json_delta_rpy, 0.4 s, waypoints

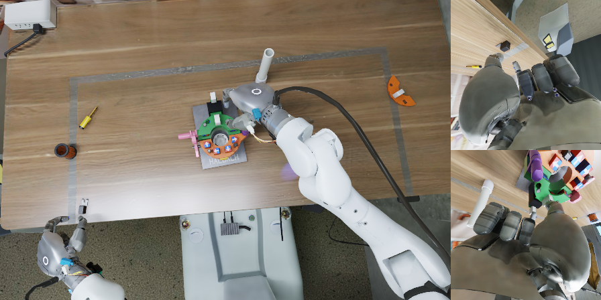R 556 -3 169, 1 28 -96, -100 3 0, 31, tips -56 -140 236, -54 -178 234, -27 -142 136, -6 -143 132, 16 -145 128. L 329 463 58, 50 -2 -87, 9 100 3, 27, tips -48 151 226, -47 186 227, -21 153 128, -1 156 123, 20 157 118. Camera 347 29 888, 16 -2 -99, -11 -99 0

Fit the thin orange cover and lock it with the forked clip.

{"right": {"position": {"x": 20.5, "y": -163.0, "z": -2.6}, "rotation": {"roll": 4.0, "pitch": 8.6, "yaw": -14.5}, "grip": 0.41, "thumb": {"thumb_x": -1.3, "thumb_y": 2.8, "thumb_z": 0.7}, "index": {"index_x": -1.2, "index_y": -3.4, "index_z": 0.7}}, "left": {"position": {"x": 0.2, "y": -0.1, "z": 0.1}, "rotation": {"roll": 0.1, "pitch": 0.0, "yaw": 0.1}, "grip": 0.31, "thumb": {"thumb_x": -0.1, "thumb_y": 0.1, "thumb_z": 0.0}, "index": {"index_x": 0.2, "index_y": -0.5, "index_z": -0.1}, "ring": {"ring_x": 0.0, "ring_y": 0.0, "ring_z": 0.1}}}
